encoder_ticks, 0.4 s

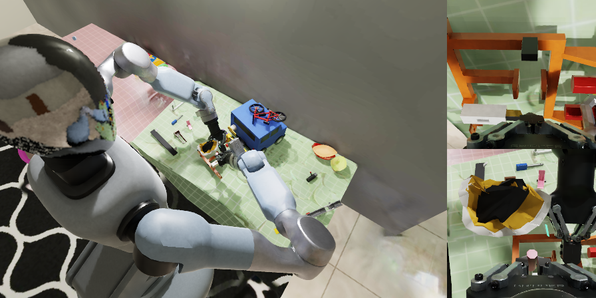R joints 5 46 -65 98 53 -22 -20, 426 39 121, 11 70 -71, 98 -19 -3, 11. L joints -24 -64 104 -62 116 16 -48, 482 36 58, -18 -65 -74, 98 -21 -5, 0. Camera -15 -393 1122, 41 36 -84, 67 -75 0
2101,2567,1303,3168,2647,1795,1816,11,1771,1316,3229,1347,3362,2227,1501,0

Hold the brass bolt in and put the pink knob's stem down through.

2091,2574,1295,3158,2633,1810,1826,0,1771,1316,3229,1347,3362,2227,1501,0
